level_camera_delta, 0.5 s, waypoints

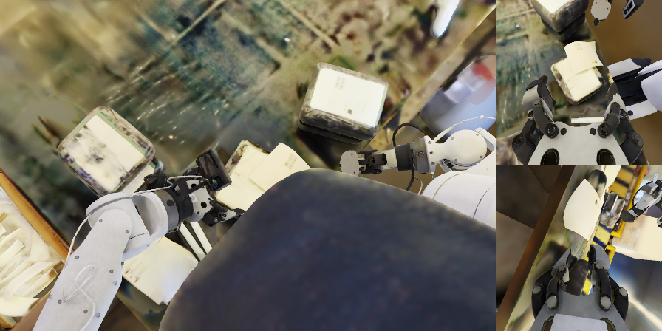R 221 903 214, -92 38 -6, -36 -92 -17, 31. L -37 814 149, 71 59 39, 48 0 -88, 100. Camera 979, 0 97 23, 100 0 0

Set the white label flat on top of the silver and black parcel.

R471524496510495505499 L500500500500500500501
